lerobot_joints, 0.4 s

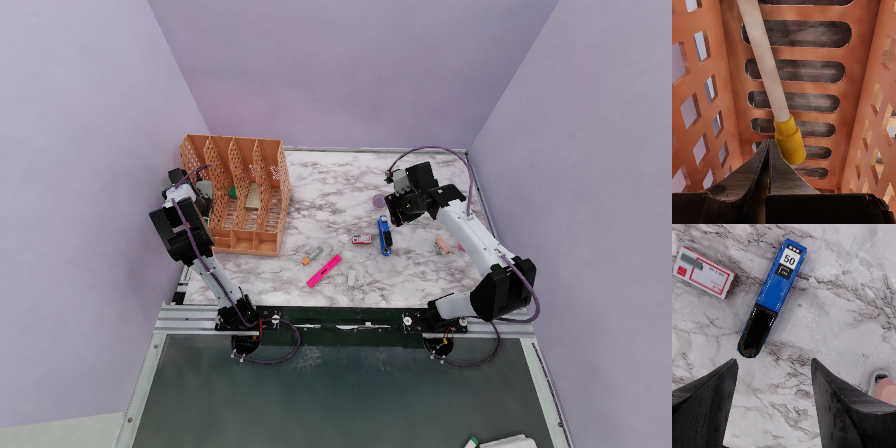R joints 21 79 72 -50 -5 -9, 298 -183 172, 45 26 -85, 51 -86 0, 51. L joints 30 113 80 -37 4 34, 353 521 24, 31 11 -95, -6 -99 -13, 0. Camera -180 34 939, 50 -1 -86, 1 -100 2
{"right_j1.pos": 20.5, "right_j2.pos": 79.3, "right_j3.pos": 71.6, "right_j4.pos": -50.5, "right_j5.pos": -5.3, "right_j6.pos": -8.6, "right_grip.pos": 59, "left_j1.pos": 29.5, "left_j2.pos": 113.3, "left_j3.pos": 79.8, "left_j4.pos": -37.4, "left_j5.pos": 3.8, "left_j6.pos": 34.4, "left_grip.pos": 0}

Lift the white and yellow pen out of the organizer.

{"right_j1.pos": 20.5, "right_j2.pos": 79.3, "right_j3.pos": 71.6, "right_j4.pos": -50.5, "right_j5.pos": -5.3, "right_j6.pos": -8.6, "right_grip.pos": 60, "left_j1.pos": 30.2, "left_j2.pos": 111.0, "left_j3.pos": 83.7, "left_j4.pos": -43.9, "left_j5.pos": 7.2, "left_j6.pos": 32.9, "left_grip.pos": 0}
